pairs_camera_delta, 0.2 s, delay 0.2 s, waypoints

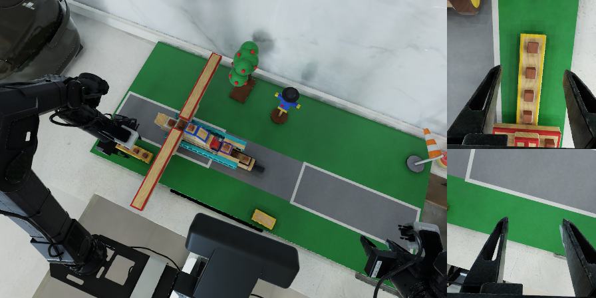R 328 199 502, 8 -25 96, 99 14 -4, 49. L -259 -9 670, 38 41 83, -40 88 -26, 53. Camera 740, 0 -29 -96

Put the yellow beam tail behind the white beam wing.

R: position x=+0 y=+0 z=+0 rotation rx=-0.1 ry=-0.2 rz=-0.1 grip=+1 | L: position x=+2 y=+8 z=+15 rotation rx=-0.7 ry=+0.1 rz=+1.4 grip=+1
